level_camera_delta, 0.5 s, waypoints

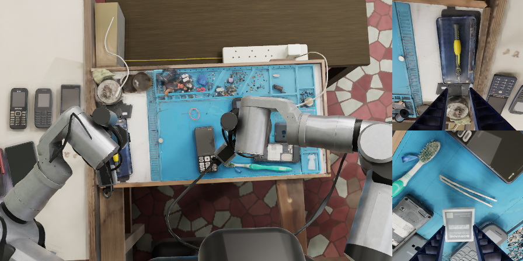R 136 1377 129, 0 100 0, -71 0 70, 40. L -212 1308 96, 0 100 0, -99 0 -15, 32. Camera 1417, 0 100 9, 100 0 0

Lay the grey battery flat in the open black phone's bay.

R550496470499548500460 L500500500500500500501
